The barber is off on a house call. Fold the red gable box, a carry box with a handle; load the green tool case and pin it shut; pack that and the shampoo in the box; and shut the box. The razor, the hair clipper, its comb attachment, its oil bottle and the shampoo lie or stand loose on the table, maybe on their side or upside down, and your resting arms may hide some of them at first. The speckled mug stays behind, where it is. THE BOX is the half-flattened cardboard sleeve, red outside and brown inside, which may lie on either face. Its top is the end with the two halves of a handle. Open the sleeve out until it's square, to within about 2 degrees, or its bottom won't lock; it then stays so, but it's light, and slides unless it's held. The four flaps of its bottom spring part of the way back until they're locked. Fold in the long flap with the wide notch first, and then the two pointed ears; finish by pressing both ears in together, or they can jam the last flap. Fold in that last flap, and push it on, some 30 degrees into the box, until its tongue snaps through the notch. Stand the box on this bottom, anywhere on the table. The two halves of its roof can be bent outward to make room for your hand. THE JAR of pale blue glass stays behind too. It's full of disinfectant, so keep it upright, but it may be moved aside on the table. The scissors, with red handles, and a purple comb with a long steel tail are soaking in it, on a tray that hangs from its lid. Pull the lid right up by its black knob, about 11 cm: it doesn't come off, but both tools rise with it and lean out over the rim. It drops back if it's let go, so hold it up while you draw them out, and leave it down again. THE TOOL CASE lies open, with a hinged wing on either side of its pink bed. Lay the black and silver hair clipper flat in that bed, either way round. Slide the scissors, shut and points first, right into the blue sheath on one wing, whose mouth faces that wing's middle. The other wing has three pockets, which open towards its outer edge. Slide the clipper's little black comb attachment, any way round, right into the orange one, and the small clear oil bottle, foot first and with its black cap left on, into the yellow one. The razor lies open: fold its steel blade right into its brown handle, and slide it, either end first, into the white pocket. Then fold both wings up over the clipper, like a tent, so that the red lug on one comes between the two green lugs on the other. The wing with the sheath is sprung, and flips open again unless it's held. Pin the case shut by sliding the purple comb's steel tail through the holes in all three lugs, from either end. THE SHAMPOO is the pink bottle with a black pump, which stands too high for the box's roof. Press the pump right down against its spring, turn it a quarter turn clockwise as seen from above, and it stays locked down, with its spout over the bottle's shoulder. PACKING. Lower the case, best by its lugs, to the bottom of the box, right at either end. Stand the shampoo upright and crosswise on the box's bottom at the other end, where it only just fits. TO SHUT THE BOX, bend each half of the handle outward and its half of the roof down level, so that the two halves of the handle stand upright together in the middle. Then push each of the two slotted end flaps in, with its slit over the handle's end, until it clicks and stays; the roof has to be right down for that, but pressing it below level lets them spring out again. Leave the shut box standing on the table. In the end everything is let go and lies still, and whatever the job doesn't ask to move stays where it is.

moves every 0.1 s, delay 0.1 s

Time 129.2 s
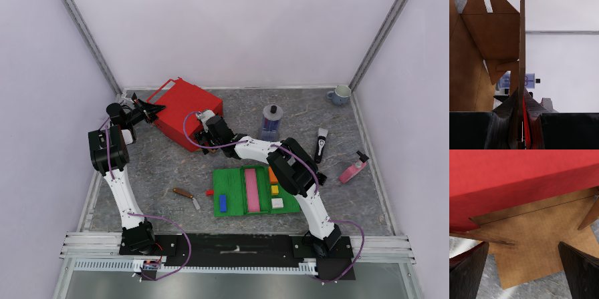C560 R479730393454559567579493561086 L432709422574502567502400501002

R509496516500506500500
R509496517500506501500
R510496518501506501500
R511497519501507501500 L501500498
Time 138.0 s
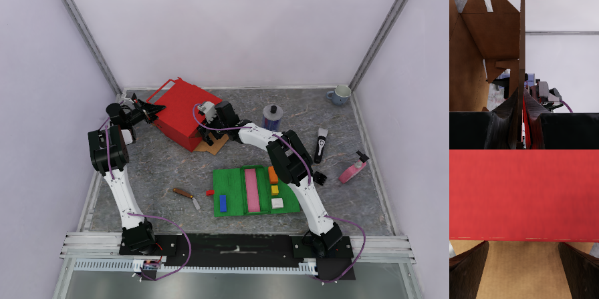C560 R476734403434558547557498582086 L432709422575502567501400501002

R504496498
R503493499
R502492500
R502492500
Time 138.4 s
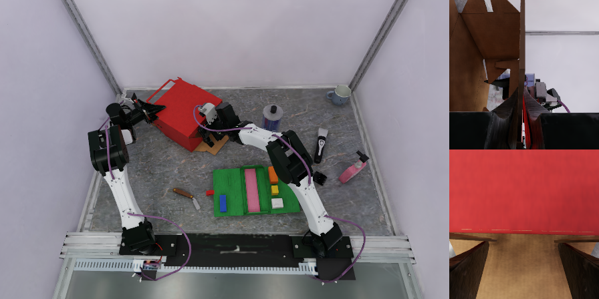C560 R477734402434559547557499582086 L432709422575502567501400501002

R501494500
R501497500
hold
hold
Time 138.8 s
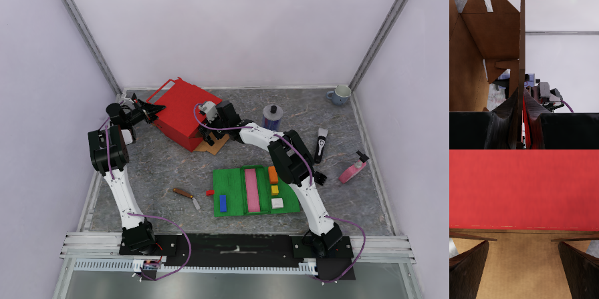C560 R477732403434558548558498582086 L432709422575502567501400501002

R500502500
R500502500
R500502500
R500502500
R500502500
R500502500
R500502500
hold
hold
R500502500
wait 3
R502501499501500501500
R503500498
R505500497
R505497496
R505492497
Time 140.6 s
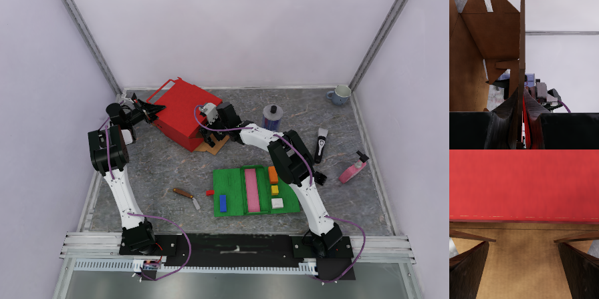C560 R479735401435560547558499582086 L432709422575502567501400501002

R505487499503500503500
R505486499503500503500
R505487500503500503500
R505489499503500503500
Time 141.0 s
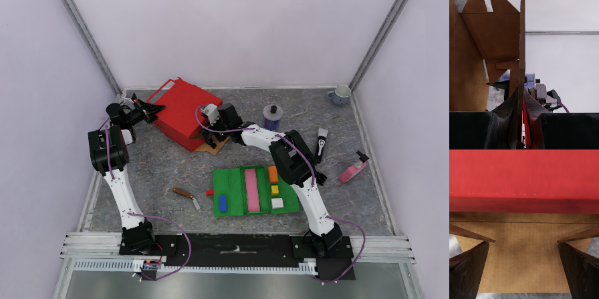C560 R480733400435560547558499581086 L432709422575502567501400501002

R505491498503500503500
R505492497502499503500
R505491498503499503500
R505490499503499503500
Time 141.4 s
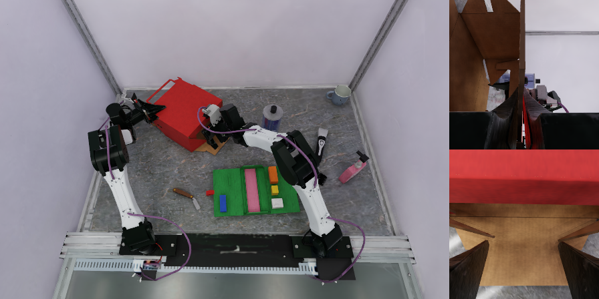C560 R482733399435560548558499581086 L432709422575502567501400501002

R505490498503499503500
R504489497503499503500
R504490497502499503500
R505488496503498503500
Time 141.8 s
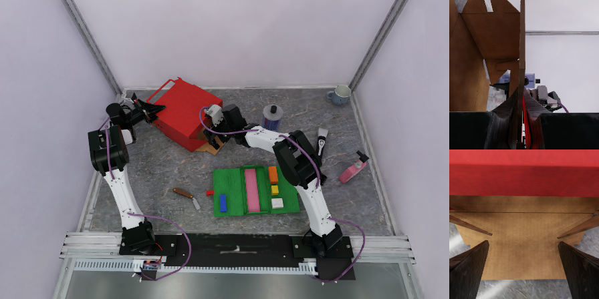C560 R483732398435559548559498581086 L432709422575502567501400501002

R507486495503498504500
R509483494503498504500
R509481493504498505500
R511479490505498506491
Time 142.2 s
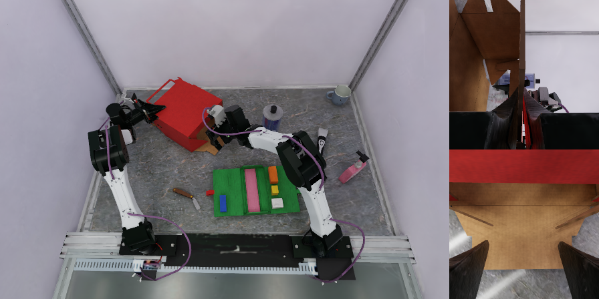C560 R487730396435558549559499580086 L432709422575502567501400501002

R514481485505498506491
R516484481504498505482
R514485483504498505488
R511486485504497505492
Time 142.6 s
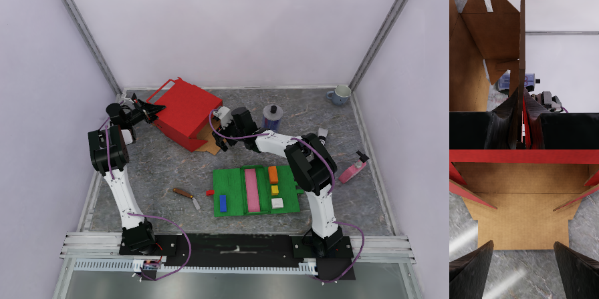C560 R492726391434556550560498580066 L432709422575502567501400501002

R506490491504497505500
R505492492503497504488
R505494493503498504488
R506495491502498503491
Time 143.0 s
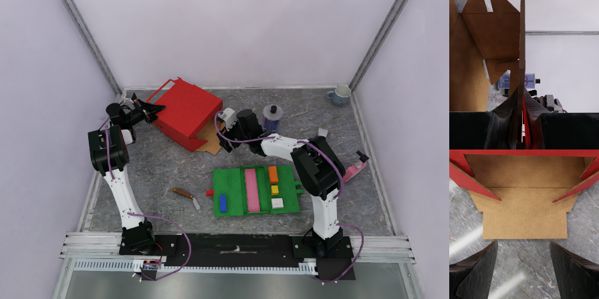C560 R494724388433553551560498580055 L432709422575502567501400501002

R506494491502498503500
R505493492502498503500
R505494492502498503500
R505495492502498503500
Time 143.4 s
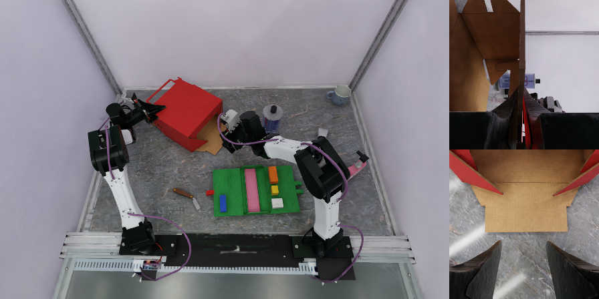C560 R497723386432552552560498580054 L432709422575502567501400501002

R503497494502497503500
R501497496502497503500
R499498498502498502500
R499499497501498502500
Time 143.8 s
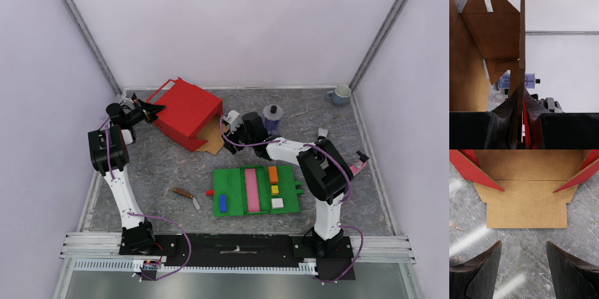C560 R497722385432551552560498580054 L432709422575502567501400501002

R499499497501498502500
R499499497501498502500
R499499498
R499498499
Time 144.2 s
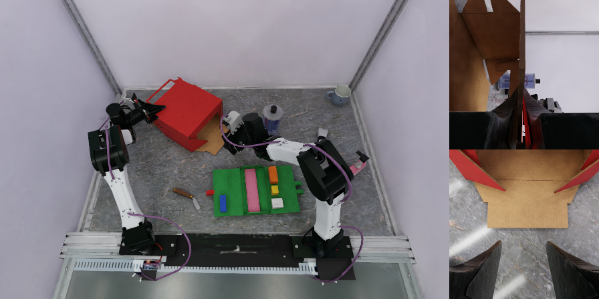C560 R497723385431551551559499581054 L432709422575502567502400501002

R499497500
hold
hold
R501502500
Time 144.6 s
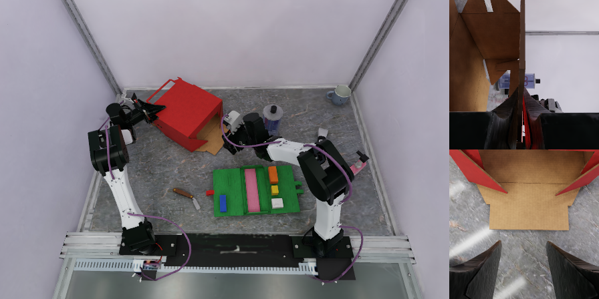C560 R497722385429549551558499581054 L432709422575502567502400501002

R501502500
R501502500
R501502500
R501502500
R501502500
R500502499
R500502499
R500502499
R500502499
R500502499
R500502499
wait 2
L503496498503500504499
L506492497506500509499
L508489495509500513499
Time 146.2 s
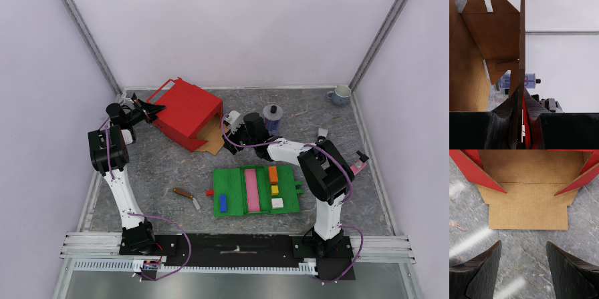C560 R497722385430549551558498581054 L432709422574502567503400500002

L511486493510501515499
L511484492510501516499
L511483492510501515499
L510482491510500514499
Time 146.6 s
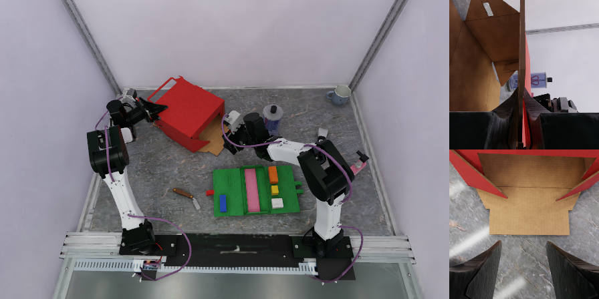C560 R497722385430549551558498581054 L435707421574507567517402492002

L509480492510500513499
L508479492510500512499
L508477492510500512499
L508475492510500511499
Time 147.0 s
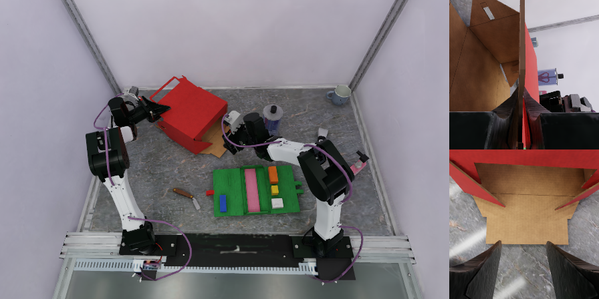C560 R497722385430549551558498581054 L438706418573511567527405486002

L508474492511500511499
L508473493511500511499
L508473493511500511499
L505476495509499508499
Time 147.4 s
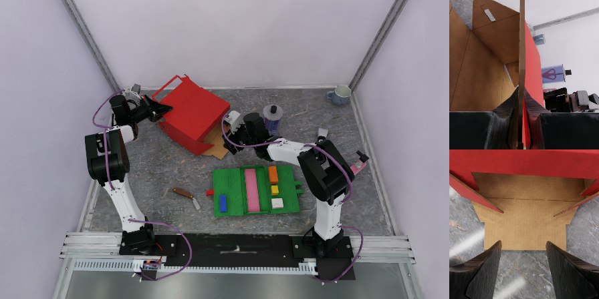C560 R497722385430549551558498581054 L442703416573514567536409480002

L502479497507499505499
L499482499506499503499
L497483500505499502499
L497483500505499501499
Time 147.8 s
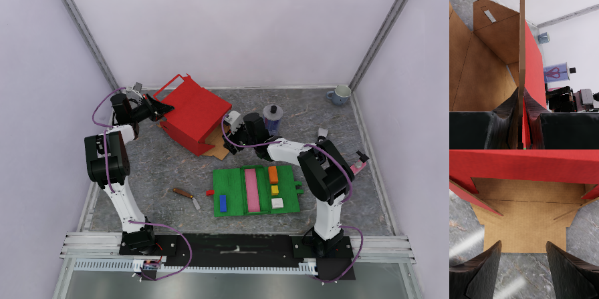C560 R497722385430549551558498581054 L443702415572515567539411478002

L497482499505500501499
L495485501503500498499
L493488503501500495499
L491494505498500492499
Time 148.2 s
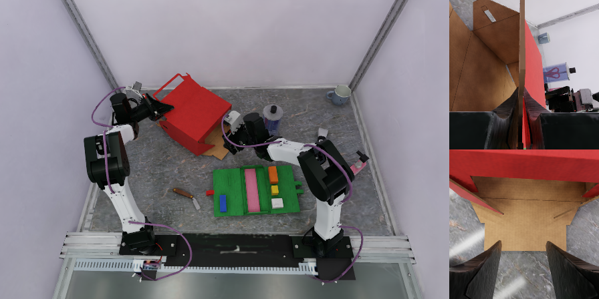C560 R497722385430549551558498581054 L443701415572515568539411478002

L491498506497500490499
L489502508496500489499
L487507510495500489499
L487509511495501489499
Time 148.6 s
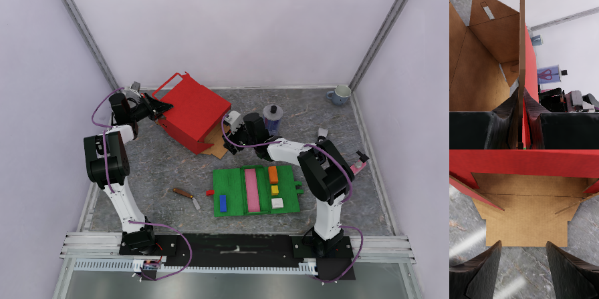C560 R497722385430549551558498581054 L442701416573512568532407483002

L487506512496501489499
L488502513497502490499
L487500513498502491499
L487500513498502491499
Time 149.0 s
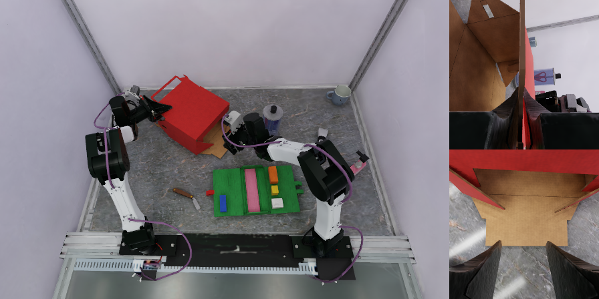C560 R497722385430549551558498581054 L440704418574511567524403489002

L486502513498501491499
L486504513497501491499
L486505512497501492499
L488502510499501494499
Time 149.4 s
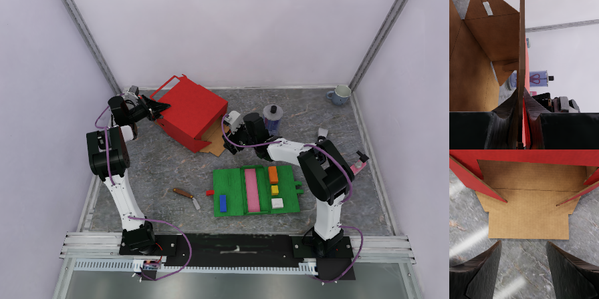C560 R497722385430549551558498581054 L438705421575508566517402494002

L490500507500501496499
L492499506502501497499
L493499505
L493500505
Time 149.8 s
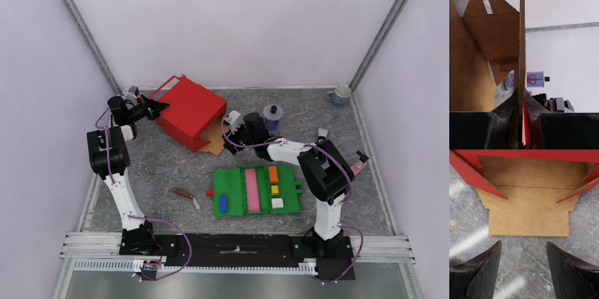C560 R497722385430549551558498581054 L437704421575507566514401495002

L492502505
L492504505500500498499
L494505504499500497499
L496505503498500497499
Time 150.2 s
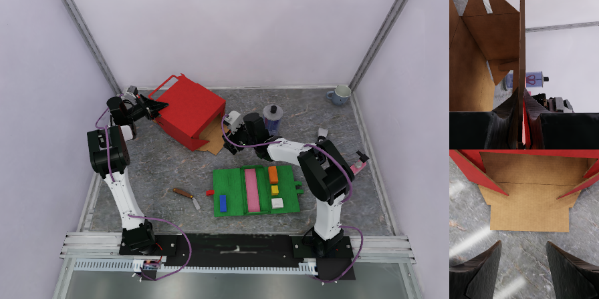C560 R497722385430549551558498581054 L435706422575505566512401494002

L498505502497500496499
L498505502497500496499
L498505502497500495499
L498506502497500495499
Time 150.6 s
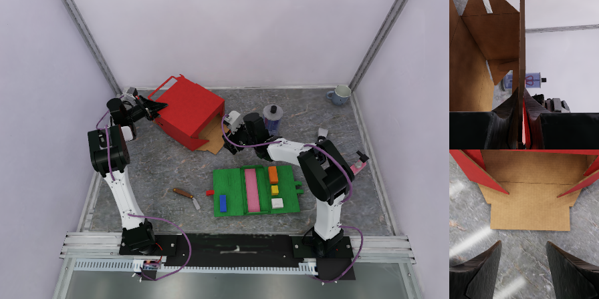C560 R497722385430549551558498581054 L434707423575504566508400497002

L498506502497500495499
L498505501497500495499
L499504501497500495499
L499503501497500497499
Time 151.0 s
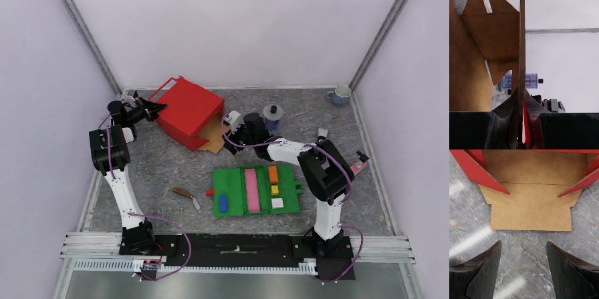C560 R497722385430549551558498581054 L433709423575502566503400500002

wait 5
L500502501
L500502501
L500502501
L500502501
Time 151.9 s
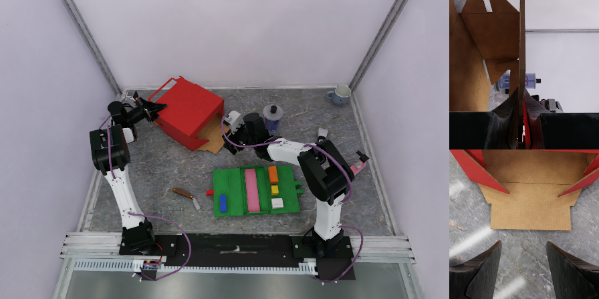C560 R497722385430549551558498581054 L433709424576502565502400500002

L500502500
hold
hold
hold
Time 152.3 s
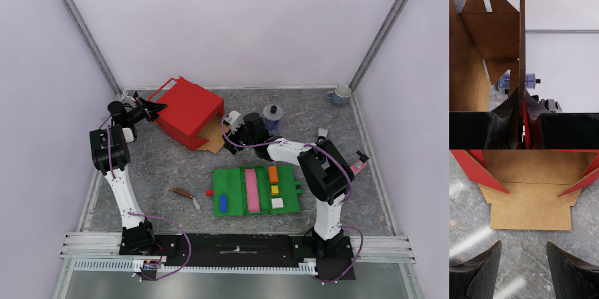C560 R497722385430550551558498581054 L433709424575502566502400501002

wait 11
R494505506
R489510511
R483514516
R479509522503501502500
R476501525505501504500
R473496525506501505500
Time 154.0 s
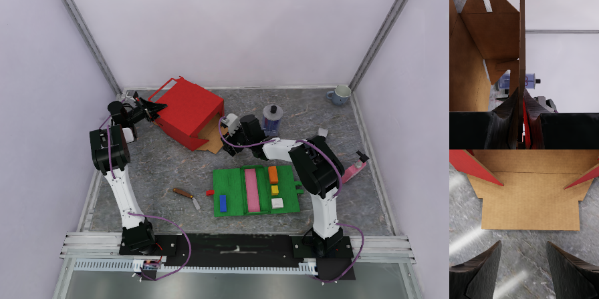C560 R496732388432554550559500581054 L433709424575502566502400501002

R476490520506500505500
R480491517506500505500
R483493514505500505500
R485491513505500505500
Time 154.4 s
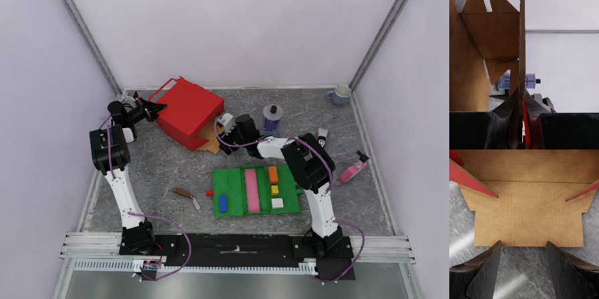C560 R492735391432553550559499581054 L433709424575502566502400501002

R486494511505500504500
R487494509505500504500
R488496508504500504500
R489496507503500503500
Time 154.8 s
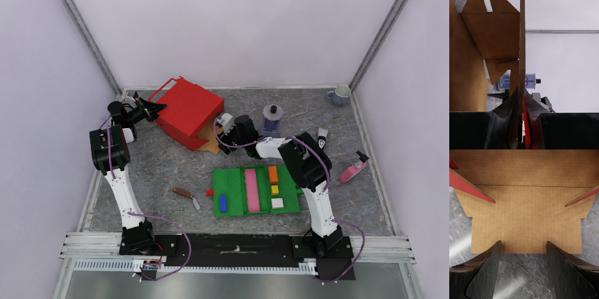C560 R491736393431551552559498581054 L433709424575502566502400501002

R490499506502500503500
R491502505
R491505504
R492507503
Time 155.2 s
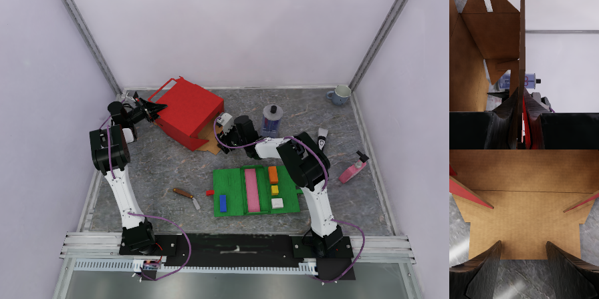C560 R490736394430548553559497581054 L433709424575502566502400501002

R493507501
R494507500
R495507499
R495507498
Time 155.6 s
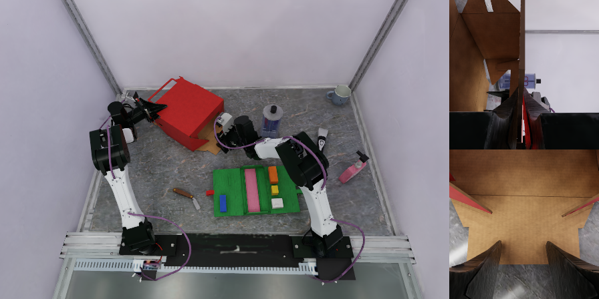C560 R489736395430547554559497580054 L433709424575502566502400501003

R495507498
R495507498
R496507498
R498507497
R500507496
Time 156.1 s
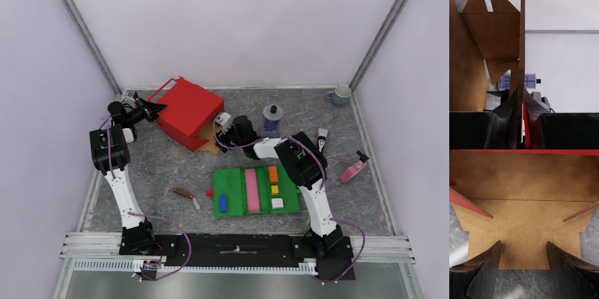C560 R488736396429546554559497581054 L433709424575502566502400501003

R501507496
R502507496
R502506496
R502506496
R502506496
R502506496
R502506496 L501495500502500503499
R502506496 L501489499505500506499
R502506496 L502484499507500509499
R502506496 L503480498509500511499
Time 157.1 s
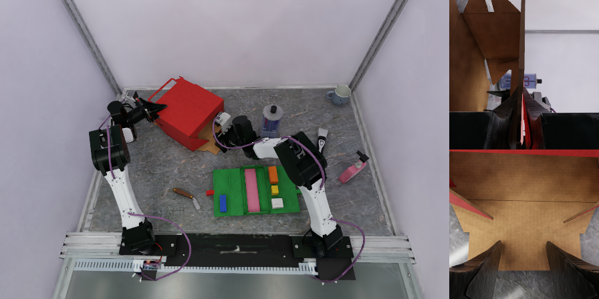C560 R488736396429546554559497580054 L433709424575504566505400500003

R502506496 L504476497510500511499
R502506496 L505473496511500512499
R502507496 L508472494512500512499
R502507496 L511471494512500513499
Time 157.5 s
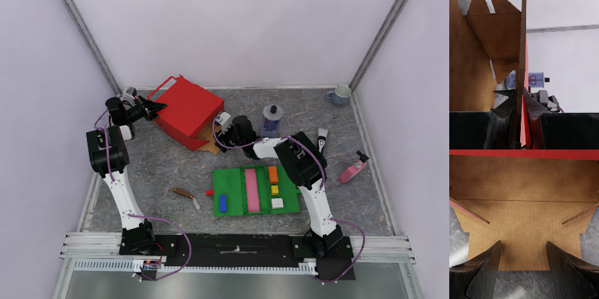C560 R487736396429546554560498580054 L434706422575508566515401495003

R503507496 L512473493513500513499
R503507496 L512475493513500513499
R503507496499499497500 L511479493512500512499
R503507496499499497500 L511482494511500510499
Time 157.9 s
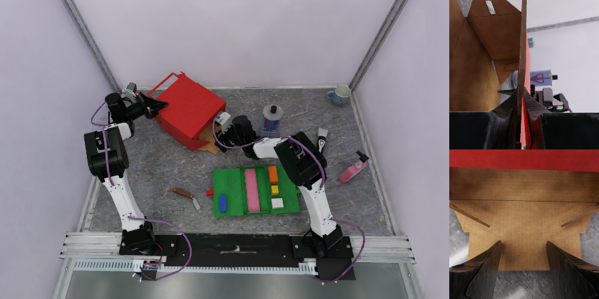C560 R487736396429546554560498580054 L437702420574511566526404487003

R503507496 L510485495509500508499
R503507496 L510487495509500508499
R503507496 L511489495508500507499
R503507496 L513489495508501507499
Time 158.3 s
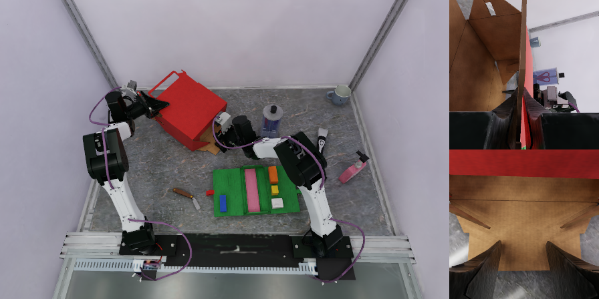C560 R487736396429546554560498580054 L438700419573512567532407481003

R503507496 L512491496506501505499
R503507496 L510492498505501504499
R503507496 L509493498504501503499
R503506496 L509494499503501502499
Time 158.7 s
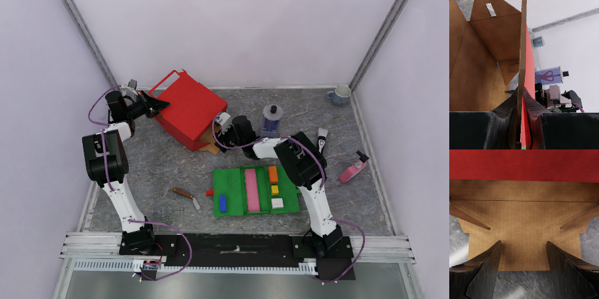C560 R487736396429546554560498580054 L439699418573513568536409479003

R503506496 L509494499503501501499
R503506496 L509494499
R503506496 L509494499
R503506496 L507495499
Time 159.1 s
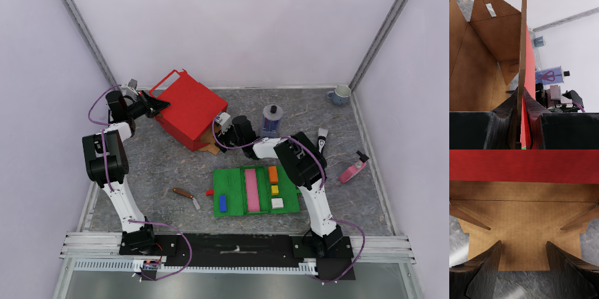C560 R487736396429546554560497580054 L440698418572513568537410478003

R503506496 L504497500
R503506496 L502498499
R503506496
R503506496
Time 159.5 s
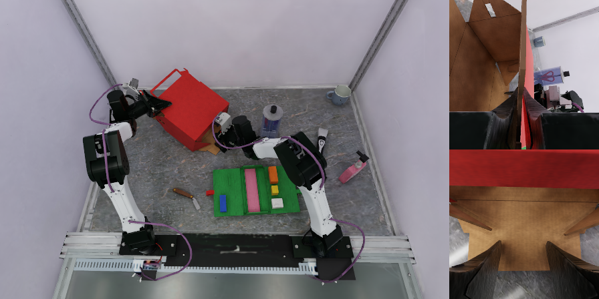C560 R487736396429546554560497580054 L441698418572512568537410477003

R503506496
R503506496
R503497496
R503487495
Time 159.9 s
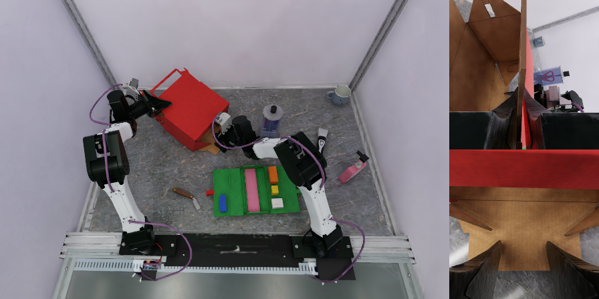C560 R487736396429546554560497580054 L441698418572512568537410477003

R504478495
R504469494
R503460495
R502452497 L497500500
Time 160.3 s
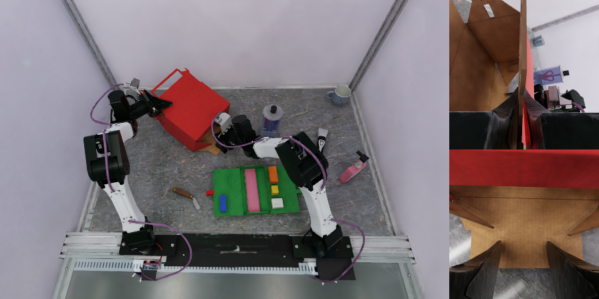C560 R489736393431552551559499581054 L442697417573512567536410476002

R501444501503499503505 L496499501
R501436506505499505505 L496499501
R503428511507498506517 L496499501
R500429515510498508514 L496499501
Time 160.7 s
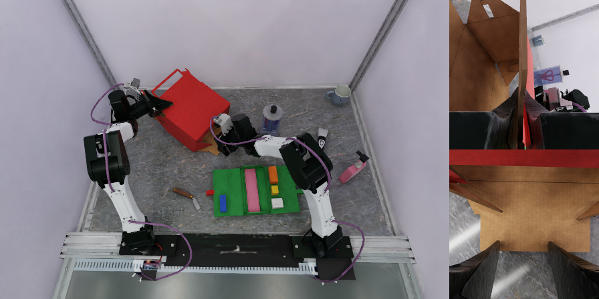C560 R492736388435561545558503581062 L442698417573512567536410476002

R496430519513498510510 L496499501
R498426521514497510500 L497499501
R498430523515497510513 L498499501
R497430524516498511513
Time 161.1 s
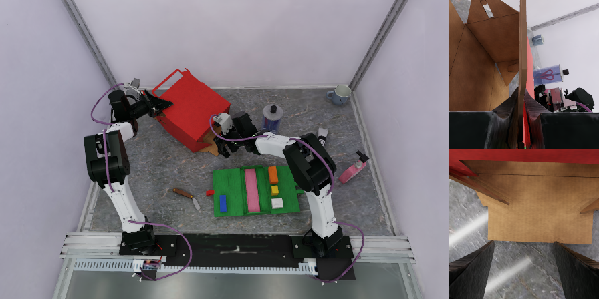C560 R493734386435564541557505582075 L442697417573512567536410476002

R494431525517499512510
R496426524516497511500
R496428523516497511500
R495429524517498511500
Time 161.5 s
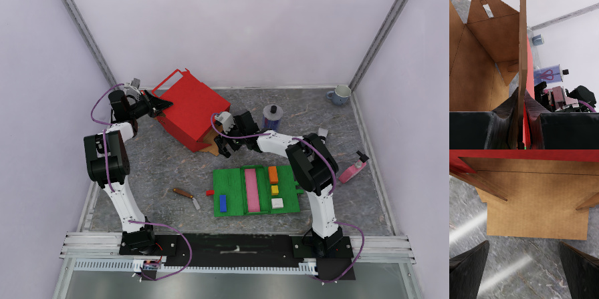C560 R494732386435565539556506583085 L442697417574512567536410476002

R494431525517499511500
R497427523516497510500
R497429523516498510500
R496429524517498511500
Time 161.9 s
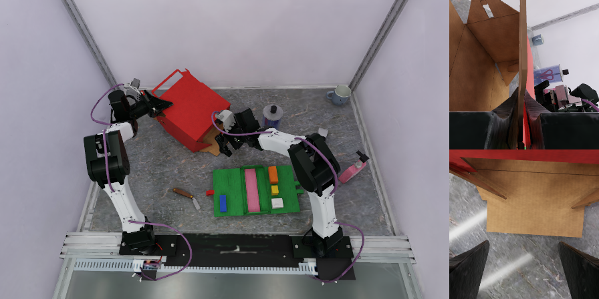C560 R495729386435566538555506584085 L442698417574512567536410476002

R495432524517499512500
R493436523517499512500
R492437523517499512500
R492437524517499512500
